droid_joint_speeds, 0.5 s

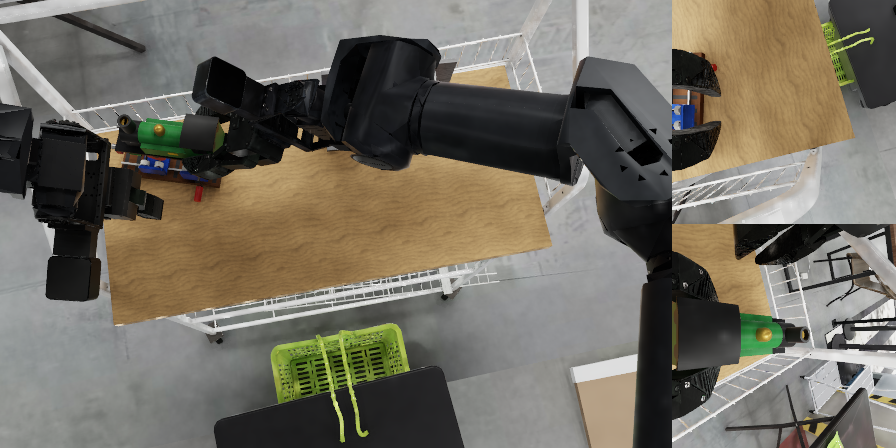R joints -90 -24 110 -79 -81 18 12, 558 95 145, 27 71 -65, 93 -36 0, 48. L joints -81 38 -80 -75 -40 -69 -63, 484 182 135, 10 -3 -99, 34 94 0, 30. Camera 205 -27 979, 23 -6 -97, -24 -97 0

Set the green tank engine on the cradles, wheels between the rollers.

[0.06, 0.09, 0.00, 0.14, 0.03, -0.04, 0.04, 0.95, -0.01, 0.00, -0.01, 0.00, 0.00, 0.00, 0.00, 0.68]
